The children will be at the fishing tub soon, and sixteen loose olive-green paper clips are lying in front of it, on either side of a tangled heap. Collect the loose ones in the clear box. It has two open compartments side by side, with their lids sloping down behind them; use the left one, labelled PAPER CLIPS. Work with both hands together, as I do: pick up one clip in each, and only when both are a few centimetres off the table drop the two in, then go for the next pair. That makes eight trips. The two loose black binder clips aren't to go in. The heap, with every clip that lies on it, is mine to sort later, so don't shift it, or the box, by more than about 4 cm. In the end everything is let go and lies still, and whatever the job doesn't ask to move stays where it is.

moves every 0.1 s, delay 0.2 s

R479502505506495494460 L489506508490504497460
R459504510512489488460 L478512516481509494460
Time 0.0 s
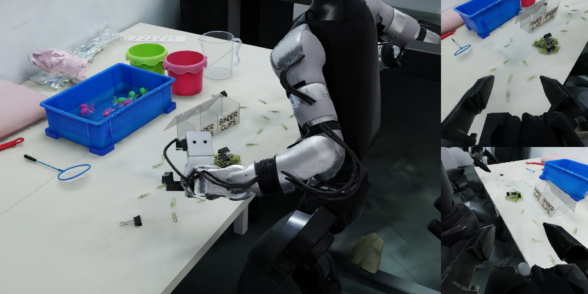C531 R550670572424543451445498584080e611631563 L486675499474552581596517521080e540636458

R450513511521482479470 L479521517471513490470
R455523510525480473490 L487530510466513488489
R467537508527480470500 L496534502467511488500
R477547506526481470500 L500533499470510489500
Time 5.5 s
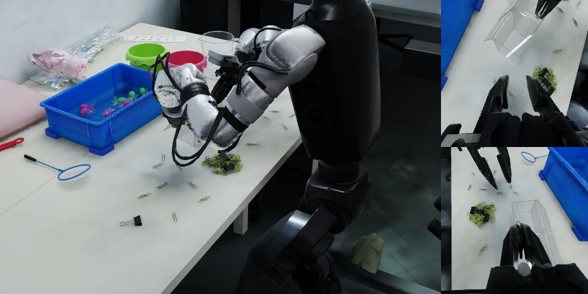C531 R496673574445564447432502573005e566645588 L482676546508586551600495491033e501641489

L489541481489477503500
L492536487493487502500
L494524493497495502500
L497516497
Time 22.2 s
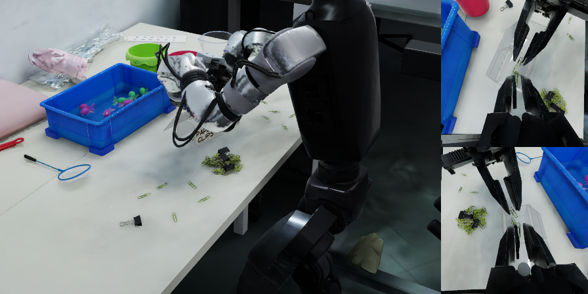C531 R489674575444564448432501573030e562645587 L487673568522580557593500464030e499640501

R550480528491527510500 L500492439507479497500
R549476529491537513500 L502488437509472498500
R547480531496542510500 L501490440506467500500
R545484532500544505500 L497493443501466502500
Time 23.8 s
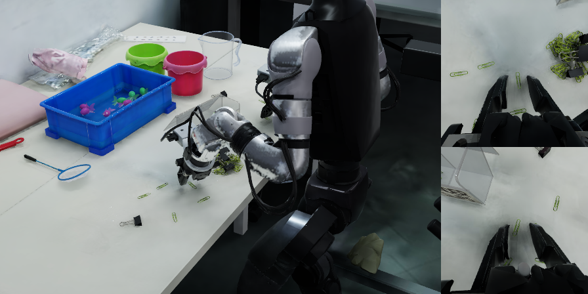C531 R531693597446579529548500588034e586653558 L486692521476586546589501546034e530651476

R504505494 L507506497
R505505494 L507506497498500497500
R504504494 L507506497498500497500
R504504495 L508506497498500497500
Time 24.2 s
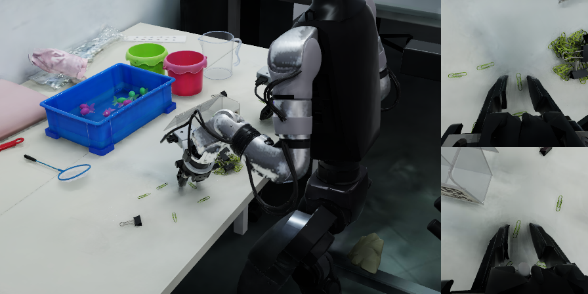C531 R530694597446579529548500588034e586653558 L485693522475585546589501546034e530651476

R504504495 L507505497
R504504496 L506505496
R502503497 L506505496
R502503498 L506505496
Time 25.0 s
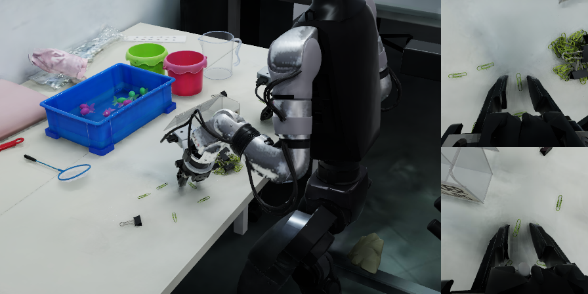C531 R530694596446579528546500589027e586653557 L486693522476585546589501545027e530651476

R505503502500501498495 L502505494497498498500
R505503502500501498495 L502504494498498498500
R504502502500501498495 L502504494498498498500
R501482500500496499495 L503485498498501499496
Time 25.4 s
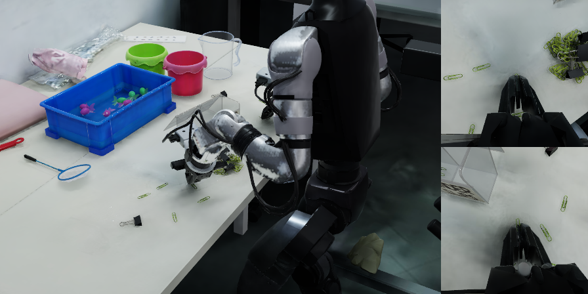C531 R530694596445579527545501589005e586653558 L487693523477585547590500544005e530651476

R497461499500491500495 L503466502499504499496
R482449492500475505495 L503453523502517500496
R468448486499463510495 L503451543505528500496
R463462480498455510495 L507465551506535499496
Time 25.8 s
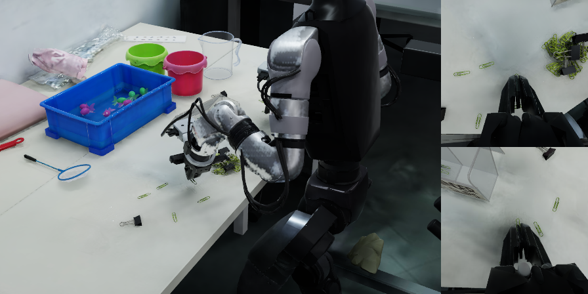C531 R530687596446581523539499592005e587652563 L486686522478587545591501542005e525649475

R458470476496454511495 L511477552505536497496
R454480475496453511495 L509487554505536497496
R453484475496453511495 L506490556505536498496
R447492472497453511495 L505497560504532498496
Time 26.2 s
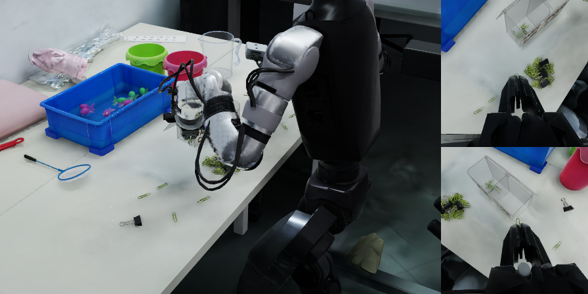C531 R517674590434574490488503599005e584647581 L486673540497583556600501505005e508644481

R443498470498454510495 L505500563504529499496
R449506474499471506495 L504505555502518499496
R459513479500487502495 L503508544501509499496
R477509490 L501506525
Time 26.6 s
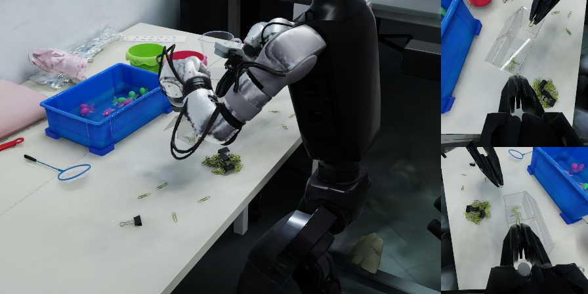C531 R497672580442565451437503578005e569642591 L487672561518580557595501469005e499640496

R487500500 L498500511
R494493506502500503495 L497496504
R493490505501500504495 L499493505
R492490505501500504495 L498493504
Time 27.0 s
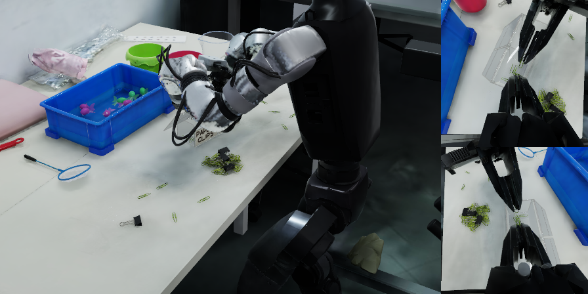C531 R492677574447566446432505573005e560643589 L488675568522580555594498465005e498639504

R492490506502501505495 L499493505
R494491505501501504495 L499494504
R496494503 L499495503
R498496502 L500497501
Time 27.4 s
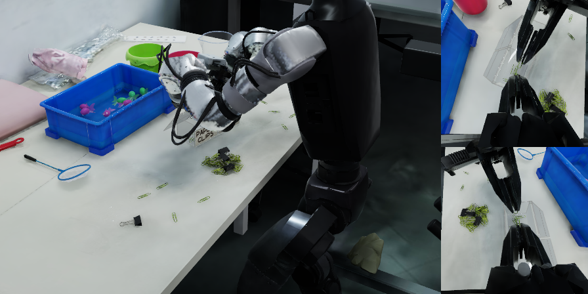C531 R490675575445565447432502573005e560642589 L488674569522580556593500464005e498639504

R499498501
hold
hold
hold
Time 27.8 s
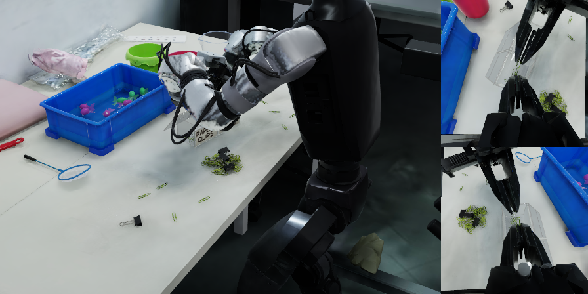C531 R490674576444564447432501573005e560642589 L487674569522579557593501464005e498638504

R500499500500500500529 L500500500500500500528
R500499500500500500529 L500499500500500500528
R522492503503496498521 L493495478498501501520
R545485506506492497500 L487490456496501502500
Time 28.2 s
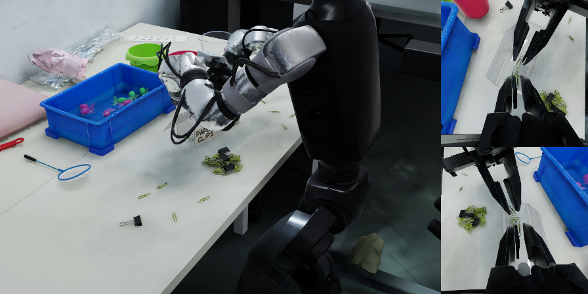C531 R490674576444564447432501573021e561642590 L487673569522579557593500464020e498638503

R567481508513483494500 L481488436491503504500
R574479503516475492500 L484487432489506505500
R577487504521468490500 L482495430486507506500
R578496503522465489500 L482502430486508506500
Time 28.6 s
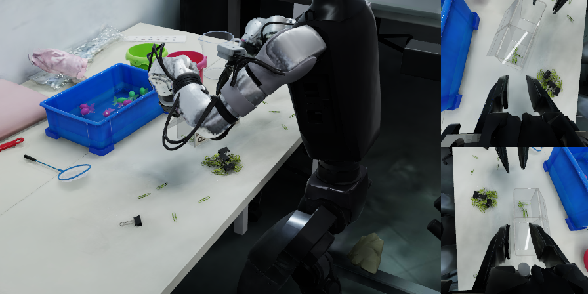C531 R506670580455574450424497565033e572637594 L482671552519585549593501463032e496636492

R572518505522466489500 L483518436486507506500
R565535507522467490500e527471499 L482530440487507506500e506485470
R544550505517475493500e512494497 L486543459490505505500e506496486
R531559503512481494500 L490551471493503503500
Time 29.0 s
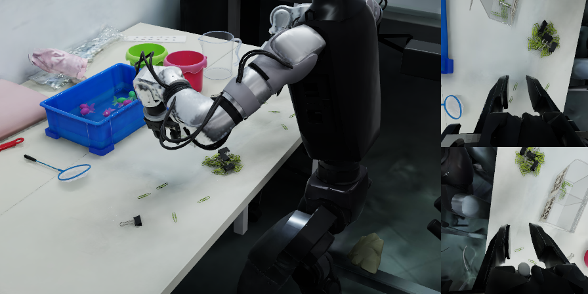C531 R533672582485590460404497529033e586625597 L476674528516594532589500455032e496630479

R516554499505491496500 L498549488497502501500
R511544501503496496500 L496540491497500502500
R508529501501499497500 L497526495
R507520500501500497500 L499517494
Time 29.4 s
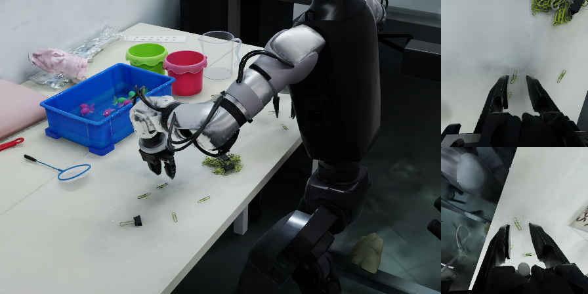C531 R541688583496595470400498509033e587627596 L473689520514596525587500450032e498631477

R507511500 L498509494
R505506499 L498507495
R505505500 L499506494
R505505500 L500506494
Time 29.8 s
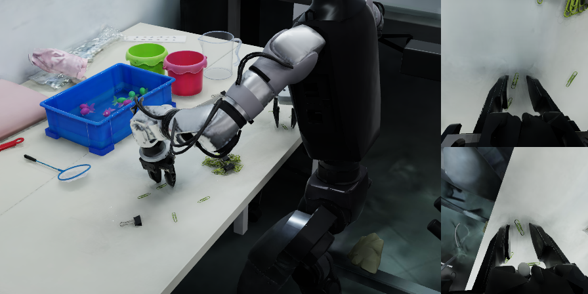C531 R542694583497596471400499507033e586630595 L473693520514596525586500450033e498633478

R505505500 L500506494
R505505500 L500506494
R505505500 L500506494
R505505500 L500506494
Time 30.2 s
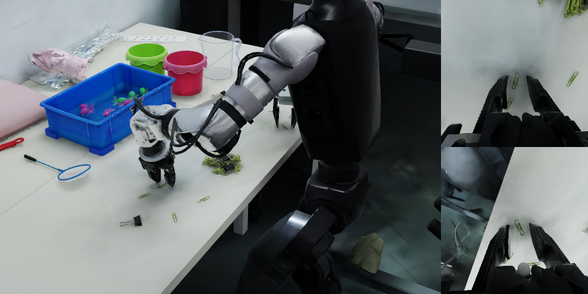C531 R542694583497596471400499507033e586630595 L473693520514596525586500450033e498633479

R505504500500502498466 L500506494498499500468
R505504500499502498466 L500506494498499500468
R504504500499502499480 L499506494498498500481
R505504499499502498494 L500503494499498500495
R505504500500502498494 L500503495499499500495
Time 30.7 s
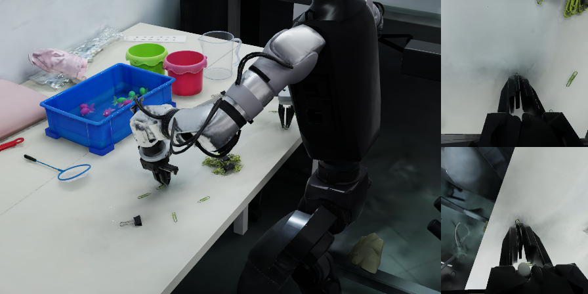C531 R542694583498596471400500506007e586630595 L473693520514596524586500450007e498633479

R505504500500502498494 L500503495499499500495
R501484499498503499494 L502484498499498500495
R498465499497505500494 L503465501500498499495
R479450495489515504494 L508453520506496497495
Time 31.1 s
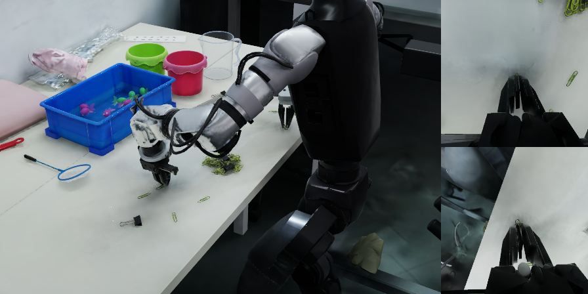C531 R542693583498596472400499507007e586630595 L473692520514596524587500450007e498633478

R461448491481525507494 L513452539512494494495
R447459489476531510494 L517462553515493492495
R445469490475532510494 L518472555515492491495
R443483491475532509494 L518483556515492491495
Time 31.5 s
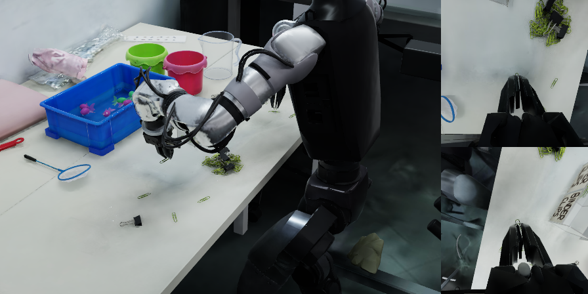C531 R529675582481589459405493530007e584628597 L477676531516592535589502453007e496631480

R441490494475533508494 L516488556514492492495
R436499494478529507494 L516494559512493494495
R434506494481526505494 L515499560510493494495
R445513495488516501494 L512506550505495497495
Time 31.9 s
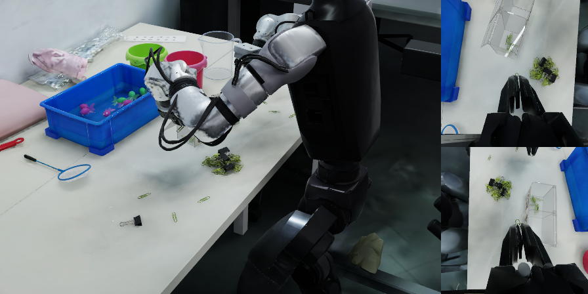C531 R510670578456573447420494559007e575636595 L483671550522584550591501459007e495634489

R458519495494508498494 L509510539500497499495
R479516500499502497494 L502509519
R493511499 L499507507
R501506500 L496505498
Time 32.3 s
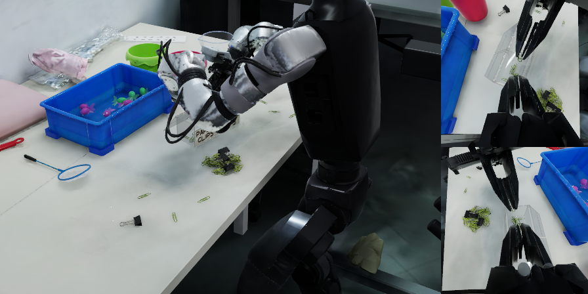C531 R489673575443563447432500573007e562642590 L489672569523578557593499463007e496637502

R501503499 L498502500
R501502499
R500501498
R501501499
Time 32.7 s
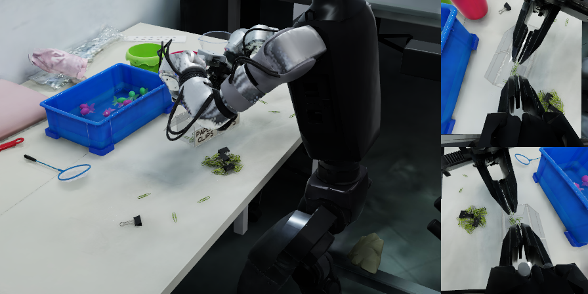C531 R490674576444564447432501574007e560642590 L488673569523579557593499464007e497637504

R500501499
hold
hold
hold
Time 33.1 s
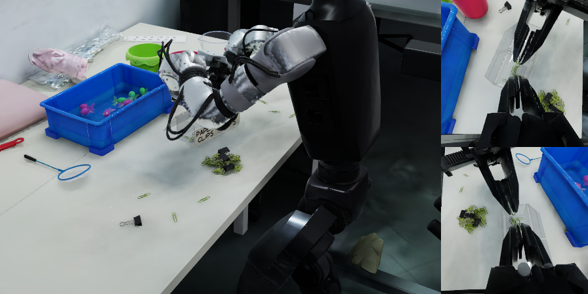C531 R490674576444564447432501573007e560642590 L488673569522580556593500464006e497637504

hold
R500499500500500500528 L500500500500500500526
R500499500500500500528 L500499500500500500526
R519492511501504497520 L503495477499502500519
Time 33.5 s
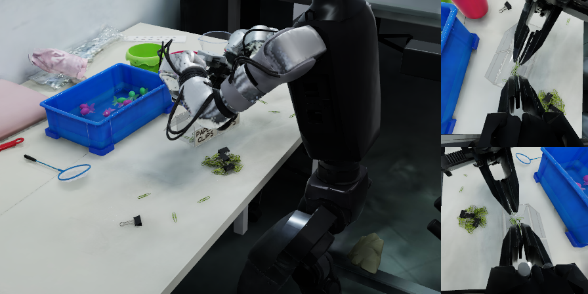C531 R490674576444564447432501573010e561642590 L488673569522580556593500464009e497637503

R538485523502507496500 L506491453498503501500
R555480534504514491500 L509488434497507502500
R558477535505519488500 L514485431496512503500
R558483535507524486500 L515488430495515504500
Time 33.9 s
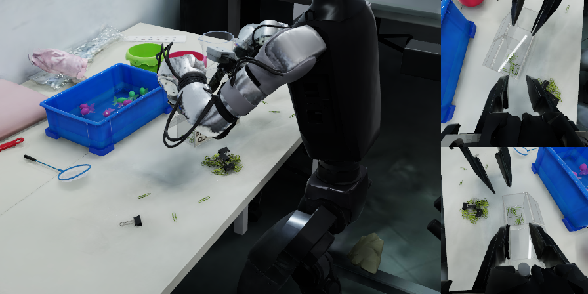C531 R499673582445569453437502577033e567640592 L487672557521582553593500463031e497637494

R558490536507526485500 L515491430494517504500
R554503535507526485500 L514499433494517504500
R551511535508525485500 L511504435495516505500
R543527530507522487500 L509517442496515505500
